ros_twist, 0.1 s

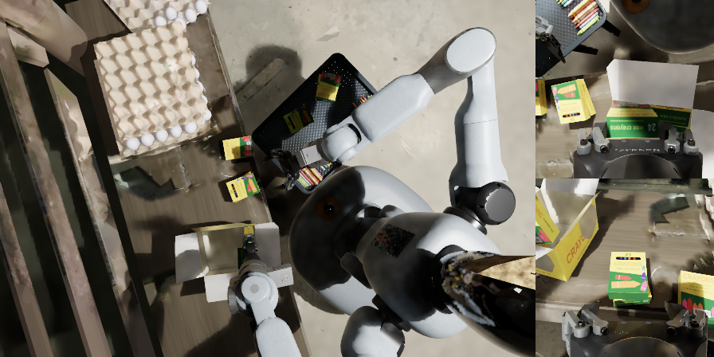R 446 59 88, 34 61 -72, 88 -48 1, 87. L 351 253 174, 20 -12 -97, -72 66 -23, 66. Camera 404 111 1242, 3 -4 -100, -78 -63 0

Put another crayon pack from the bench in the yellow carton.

right_twist: {linear: {x: 0.000, y: 0.000, z: 0.000}, angular: {x: 0.00, y: 0.00, z: 0.00}}
right_gripper: {position: 0.086}
left_twist: {linear: {x: 0.026, y: -0.018, z: -0.021}, angular: {x: 0.23, y: 0.30, z: -0.04}}
left_gripper: {position: 0.050}
